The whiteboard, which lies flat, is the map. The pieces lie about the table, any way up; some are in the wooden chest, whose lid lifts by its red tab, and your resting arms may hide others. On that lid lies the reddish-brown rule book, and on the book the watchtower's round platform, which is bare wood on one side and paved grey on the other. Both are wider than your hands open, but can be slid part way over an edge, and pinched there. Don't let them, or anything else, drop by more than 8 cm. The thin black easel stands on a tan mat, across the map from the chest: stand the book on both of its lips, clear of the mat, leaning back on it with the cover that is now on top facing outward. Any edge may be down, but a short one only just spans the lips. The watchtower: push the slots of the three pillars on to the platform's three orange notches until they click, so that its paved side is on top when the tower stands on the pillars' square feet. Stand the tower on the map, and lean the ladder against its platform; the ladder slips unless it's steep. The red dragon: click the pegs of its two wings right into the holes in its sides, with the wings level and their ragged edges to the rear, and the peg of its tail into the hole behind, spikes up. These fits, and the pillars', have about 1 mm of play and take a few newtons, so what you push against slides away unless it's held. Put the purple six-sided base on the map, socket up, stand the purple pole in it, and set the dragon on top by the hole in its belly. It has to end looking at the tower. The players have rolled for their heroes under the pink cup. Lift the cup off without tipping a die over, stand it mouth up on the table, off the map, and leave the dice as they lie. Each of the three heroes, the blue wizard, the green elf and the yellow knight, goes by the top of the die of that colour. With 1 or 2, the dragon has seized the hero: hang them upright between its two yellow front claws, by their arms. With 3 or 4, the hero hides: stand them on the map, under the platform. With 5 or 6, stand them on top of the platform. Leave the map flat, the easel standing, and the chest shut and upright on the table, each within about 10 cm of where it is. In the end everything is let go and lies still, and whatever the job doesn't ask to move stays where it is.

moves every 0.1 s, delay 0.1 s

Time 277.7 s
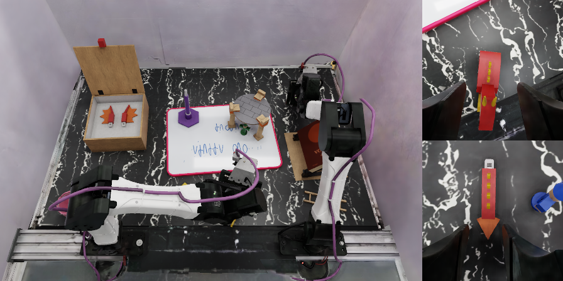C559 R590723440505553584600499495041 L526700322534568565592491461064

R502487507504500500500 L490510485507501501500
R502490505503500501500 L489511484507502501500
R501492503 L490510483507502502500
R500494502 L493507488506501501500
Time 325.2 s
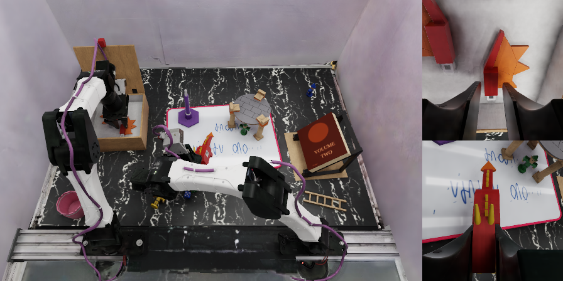C559 R492695354526539588590458492020 L422712393500598521600498507029

R500496501 L499504499497500502500
R500497501 L499504501497500502500
L499503502
L500502501
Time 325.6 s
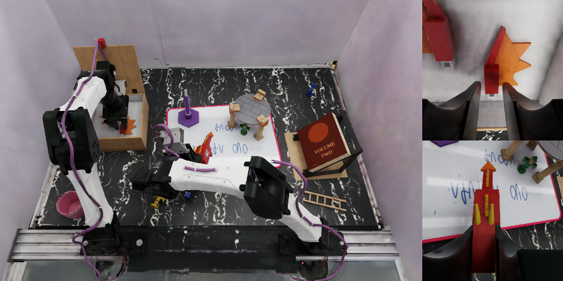C559 R492693354525539589591459492020 L422712392500598518600499507029

L500501500
hold
hold
L502499501
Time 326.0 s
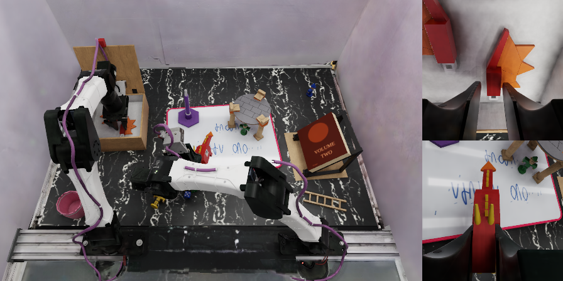C559 R492693354525539589591460492020 L421713392499599517600500507029

L502499501
hold
hold
hold
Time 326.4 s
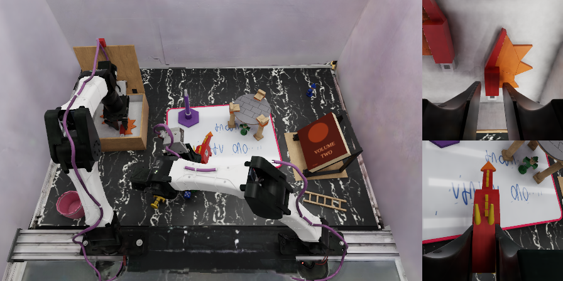C559 R492693354525539589591460492020 L422713392499599517600500507029

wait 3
L500501501
L499503502
L499503502
L500503502
L499503502501500500471
L499503502501500500471
L499503502501500500482
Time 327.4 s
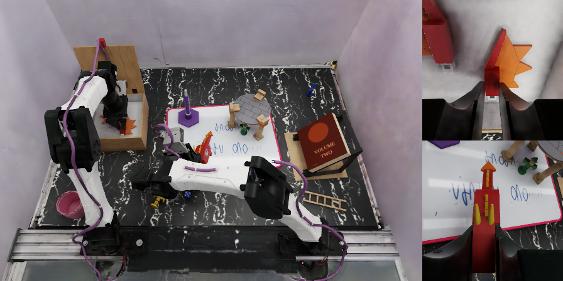C559 R492693354525538589591460492020 L422713392499599517600500506018

L499503502501500500484
L499503502501500500484
L499503502500500500484
L499503501
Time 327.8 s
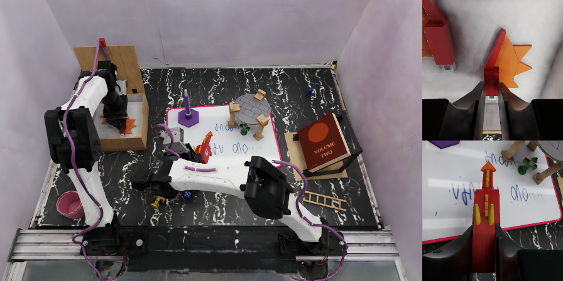C559 R492693354525538589591460492020 L422713393499598518600500507017

L499503500
L500503500
L500503500
L500503500
L499502500
L500502500
L500502500
L500489500
L500477500
L503465498500499500490
L506454494500498499490
L515454484496491496490
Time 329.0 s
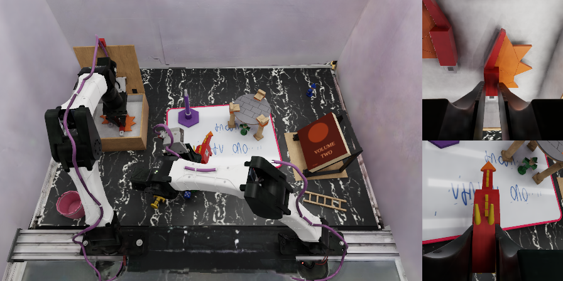C559 R492693354525538589591459492020 L422710395499598518600500507017

L524456476493484493490
L533460470491478490490
L539464465490475488490
L542467464489473488490
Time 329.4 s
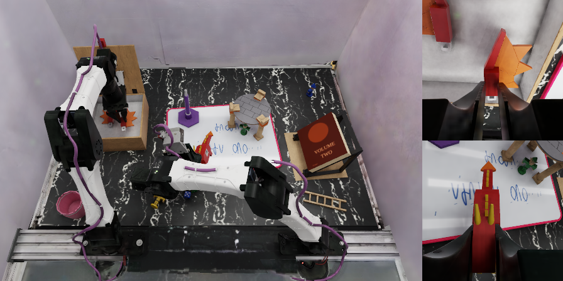C559 R492693354525538589591459492020 L426702392500599514598497519017

L542466465490472488490
L542467467491472489490
L542467468491471490490
L541472467490471490490
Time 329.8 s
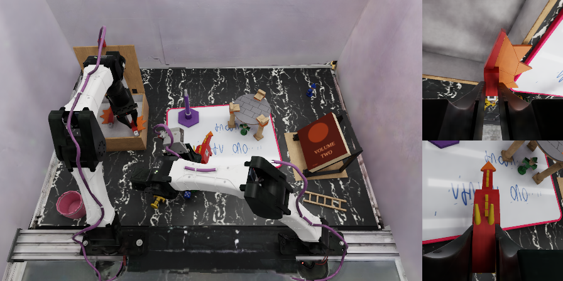C559 R492693354525538589591459492020 L437700386506600504590493543017

L541478465489471491490
L541485463487471492490
L540488463486470493490
L540490465485470494490
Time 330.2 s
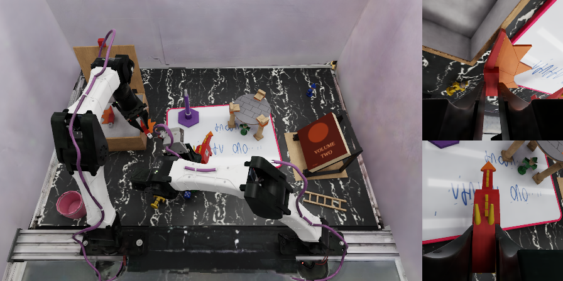C559 R492693354525538589591459492020 L447699381511599498576492564017

L539492466485470494490
L538496467485470496490
L538498468485471497490
L538502471486471498490
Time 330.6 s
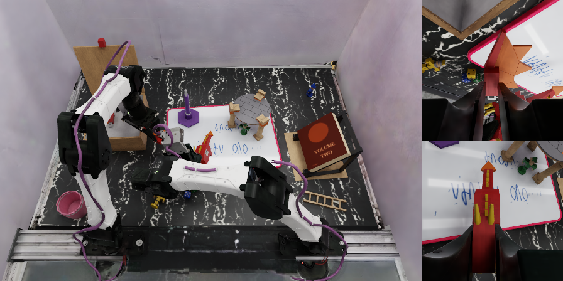C559 R492693354525538589591459492020 L458703373515598487557502582017

L537504474487472498490
L528500480491477498490
L524497483492479499490
L522495486493481499490
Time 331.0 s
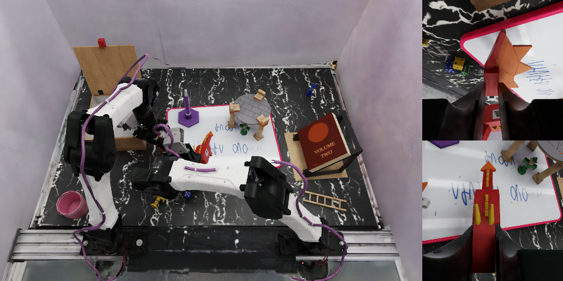C559 R492693354525538589591459492020 L467709367518596479538513592017

L521495484493483499490
L519495483493485498490
L514491486495489498490
L512486488496492498490
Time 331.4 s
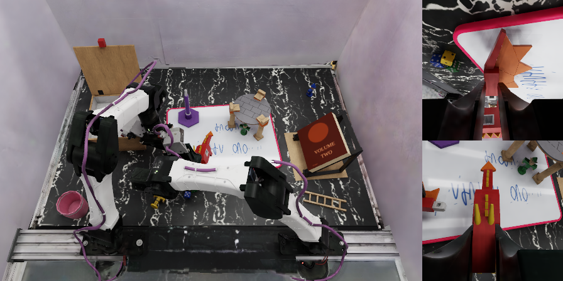C559 R492693354525538589591459492020 L472712365519595477525518595017

L512483488497495498490
L514482486496497497490
L515481485497498497490
L517480485497499496490
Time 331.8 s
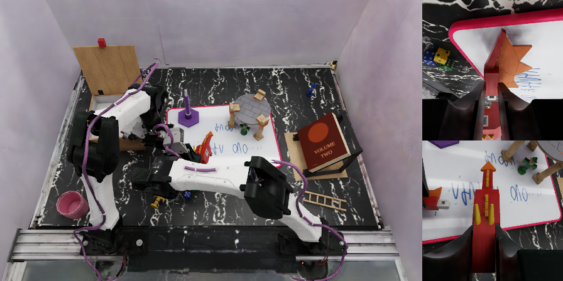C559 R492693354525538589591459492020 L474713366519596477520519596017

L520478484497499496490
L519478484497500495490
L519477485497501494490
L516478485497501494490
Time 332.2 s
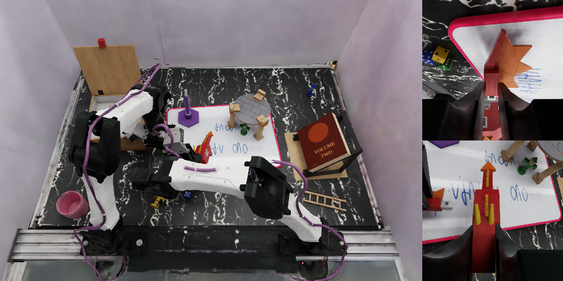C559 R492693354525538589591459492020 L476713365518596477519519596017

L509479489497499495490
L505480491498499496490
L504480491498499497490
L502482492498499498490
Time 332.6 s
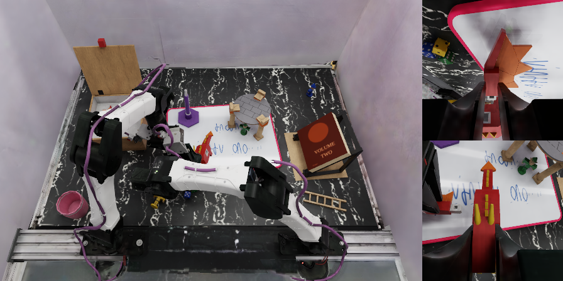C559 R492693354525538589591459492020 L478712364521595476520520596017

L501484493
L500490494
L500497495
L500502497
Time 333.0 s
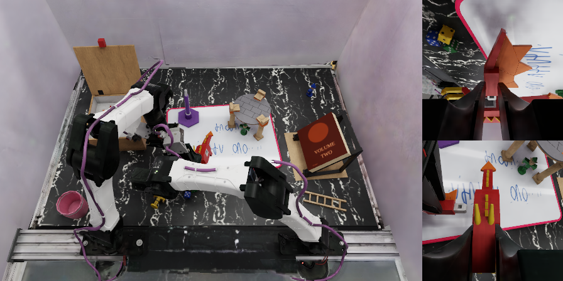C559 R492693354525538589591459492020 L479706362523594475520520596017

L500503499
L500503501
L499503501
L499503501
L500503501
L499503501
L500503501
L500503501
L500503501
L500503501
L500503501
L499503501
L499503501
L499503500
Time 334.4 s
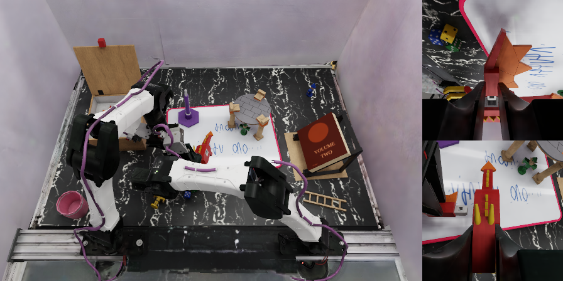C559 R492693354525538589591459492020 L479706362523594475520521596017

L499503500
L499502500
hold
hold
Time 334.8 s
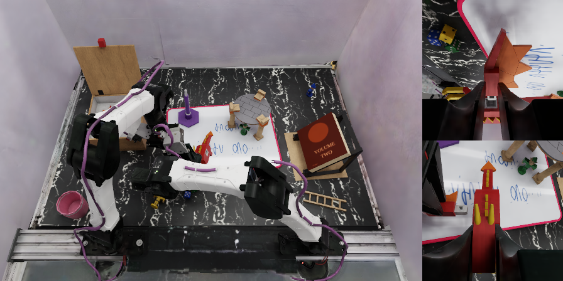C559 R492693354525538589591459492020 L479707362523594475520521596017

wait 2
L501498498498499501490
L504496496497499502490
L505495496497499502490
L506494496497499501490
L504493498
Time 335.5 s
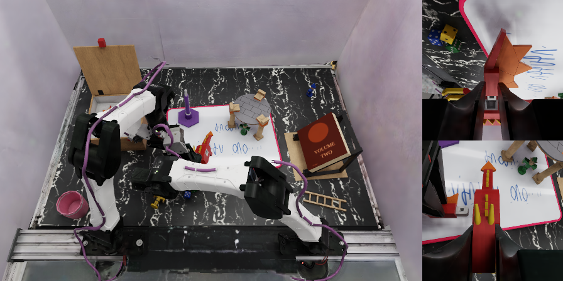C559 R492693354525538589591459492020 L480707362522594473519523595017

L502493499
L502494499
L502494499
L502494499
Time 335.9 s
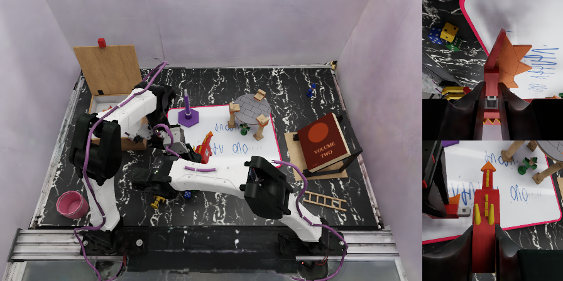C559 R492693354525538589591459492020 L480707361522594473519523595017

L502495499
L501496498
L501498498
hold
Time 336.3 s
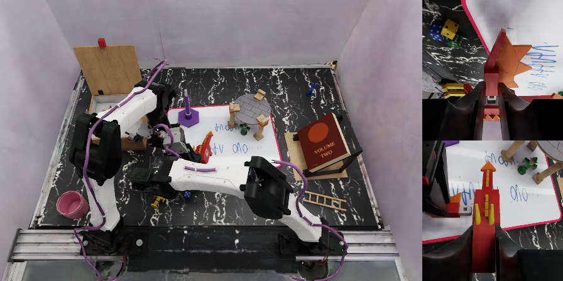C559 R492693354525538589591459492020 L480706361521594472518524595017

hold
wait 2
L502499502
L502499503501501500490
L504499502
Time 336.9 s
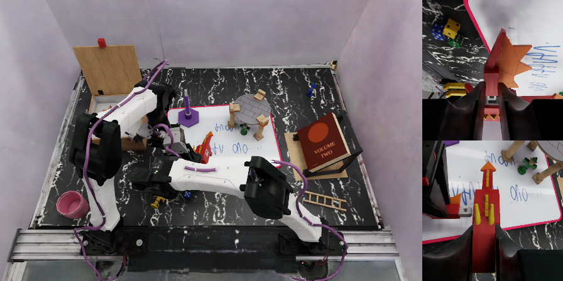C559 R492693354525538589591459492020 L481706361521594472518524595017

L504499500
L504499499
L504499499
L504499500
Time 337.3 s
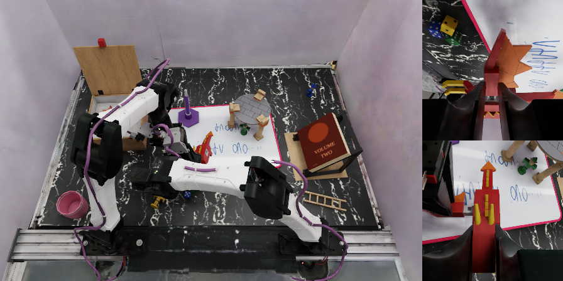C559 R492693354525538589591459492020 L482705361521594473519523595017

L505499499
L503499500
hold
hold
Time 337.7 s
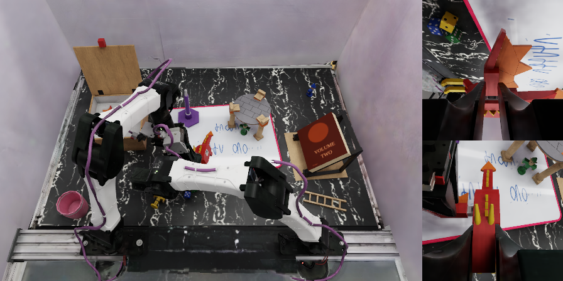C559 R492693354525538589591459492020 L483705361521594472519524595017

hold
L503499501
L506498500
L508497500
L510496500
R498501500 L511495500
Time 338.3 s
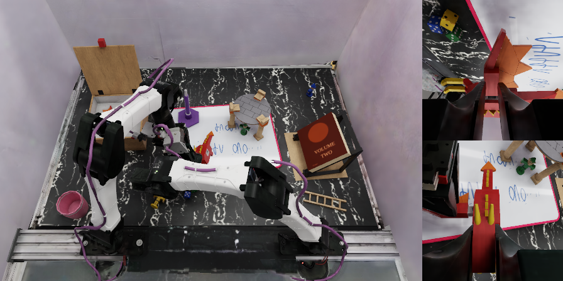C559 R493693354526538589590458492020 L484704361520594472519524595017

R498501500 L511495500
R498501500 L508497500
R498501500 L505498500
R497501500 L502500500
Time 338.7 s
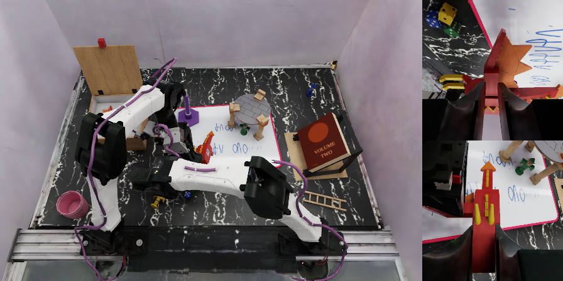C559 R493693354526538589590458492020 L486703361520594472519524595017

R498501500 L499501501
R498501500 L498501501
L498501501
L498501501
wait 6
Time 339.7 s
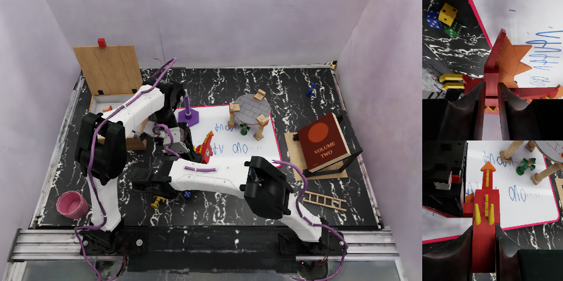C559 R493693354526538589591458492020 L486703361520594472518525595017

hold
hold
hold
hold
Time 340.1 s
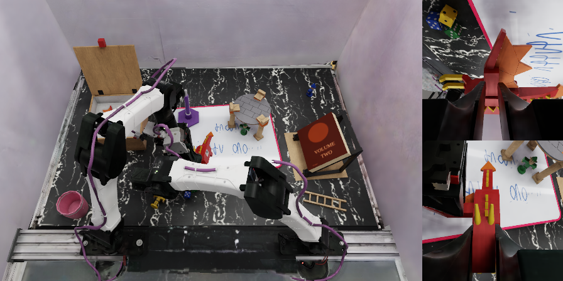C559 R492694354525539589591459492020 L486704361520594472519525595017

hold
L503498500501499498490
L505497500
L507496500500499497490
L508495500500498497490
L508495500500498497490
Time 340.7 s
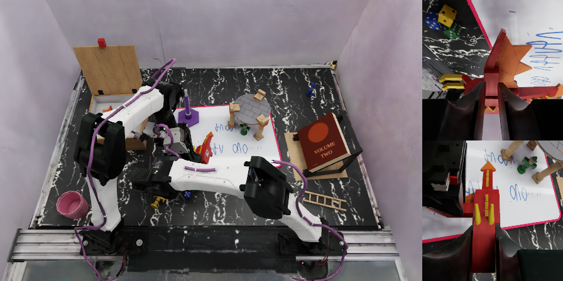C559 R493694354526539589591459492020 L486704361521594472519524595017

L507496500500499497490
L505496500500499497490
L502497500
L500498501
L498499501
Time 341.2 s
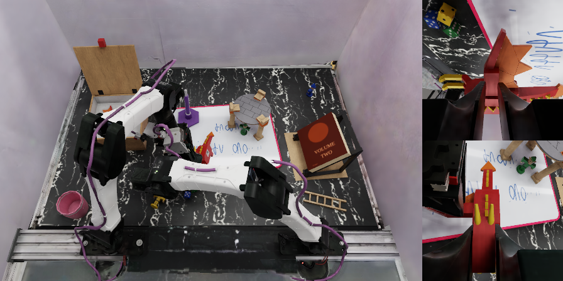C559 R493694354526539588590458492020 L486704361522593472519524595017

L499499501
hold
hold
hold
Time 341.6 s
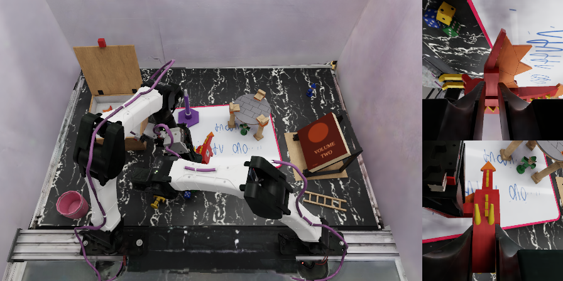C559 R493694354526539589591458492020 L486704361524593472519524595017

hold
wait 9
L499499499500500500514
L499499499500500500512
L499499499500500500511
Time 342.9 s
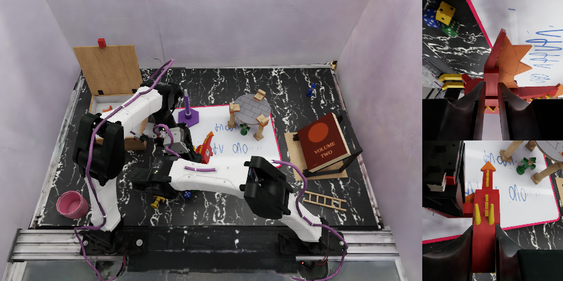C559 R492694354525538589591461491020 L486704361525593473519523595028

R502499499 L498501499
R504499499499500497490 L498502499
R504499499499500497490 L498503499
R504499499499500497490 L498503499499500502512
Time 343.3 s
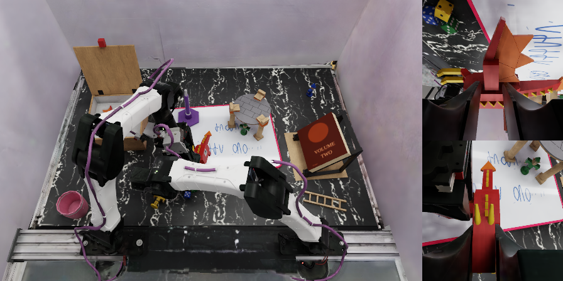C559 R491694354525538589592461491020 L487703361525593473519522596028

R504499499 L498503499499500502512
R503499499 L498503499499500502509
L498503499
L498503499
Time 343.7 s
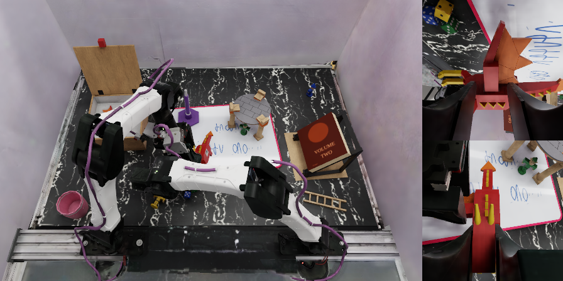C559 R492693354525538589591459492020 L487703361525593473519522596040

L498503499
L492492503
L486481506
L480472511
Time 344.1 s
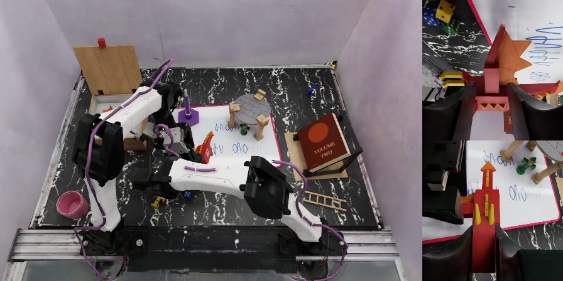C559 R493693354526538589591458492020 L486703361524593473519523595040

L476468516
L470478515504508503500
L465489512506515506500
R493493500501493503490 L461499512509521508500
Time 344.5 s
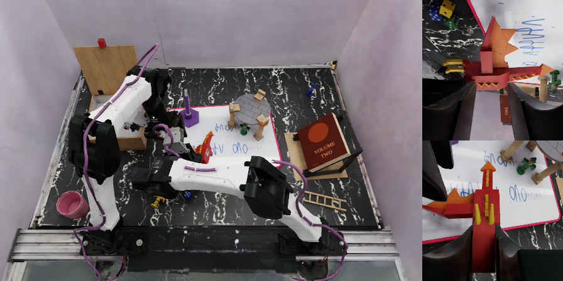C559 R493693354526538589591459492020 L479694366524594476520519596040

R487485499501486506490 L458503515512524509500
R482478499502479509490 L456504519514525509500
R477464499502476513490 L456504521515526509500
R469459500502474517490 L456503524516527508500
